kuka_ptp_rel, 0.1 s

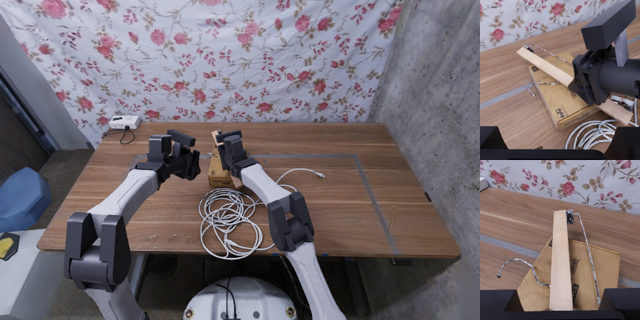R joints 27 148 131 -11 5 3, 617 56 92, 82 32 -47, 37 -93 0, 26. L joints -4 103 82 -14 21 14, 496 166 174, 74 -41 -53, -48 -88 0, 39. Camera -100 -29 837, 70 3 -71, 3 -100 -2

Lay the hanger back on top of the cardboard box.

R: PTP_REL {A1 0.02, A2 0.06, A3 0.07, A4 0.02, A5 0.02, A6 0.01}
R: GRIP(0.0)
L: GRIP(39.1)
